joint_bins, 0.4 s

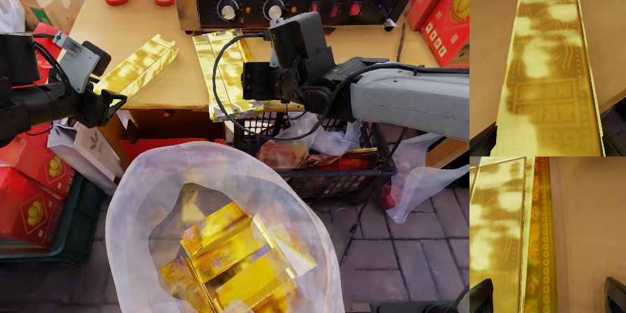R joints 35 110 79 -7 11 23, 460 -68 32, 73 29 -62, 21 -96 -20, 79. L joints -9 88 52 -2 14 21, 422 242 40, 72 -35 -59, -53 -83 -15, 60. Camera 38 6 450, 49 -2 -87, -3 -100 1

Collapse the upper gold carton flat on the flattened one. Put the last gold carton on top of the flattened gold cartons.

128 128 129 127 128 128 208 128 128 128 128 127 128 148
